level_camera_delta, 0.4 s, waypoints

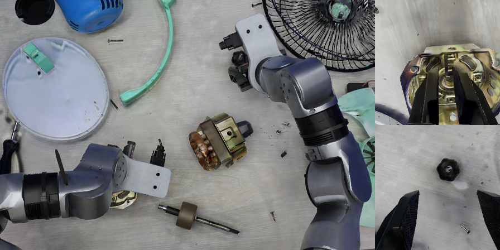R 105 782 255, -18 89 41, 92 1 39, 56. L -108 823 60, 5 100 -3, -20 -2 -98, 12. Camera 848, 0 98 19, 100 0 0

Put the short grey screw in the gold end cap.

R500500500500500500499 L502469504501502499499
